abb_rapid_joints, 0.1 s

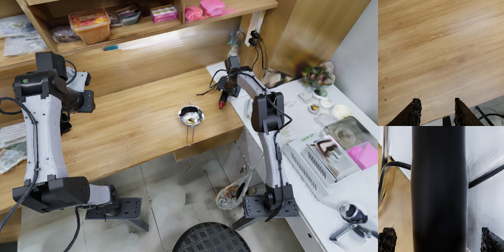R joints 12 145 129 -48 3 34, 583 -193 39, 43 5 -90, -34 -92 -21, 69. L joints 13 77 98 -83 6 10, 277 356 306, 46 1 -89, 1 -100 0, 30. Camera -162 17 857, 54 -1 -84, -1 -100 0
T_ROB_R: MoveAbsJ [12.1,145.3,128.7,-47.5,2.7,33.9], vmax, fine, tool0;
T_ROB_R: g_MoveTo 69.3;
T_ROB_L: MoveAbsJ [12.6,77.0,97.8,-83.3,5.8,10.2], vmax, fine, tool0;
T_ROB_L: g_MoveTo 29.5;

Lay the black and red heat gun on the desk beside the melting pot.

T_ROB_R: MoveAbsJ [12.1,147.1,128.5,-45.3,2.2,33.0], vmax, fine, tool0;
T_ROB_R: g_MoveTo 70.0;
T_ROB_L: g_MoveTo 29.9;
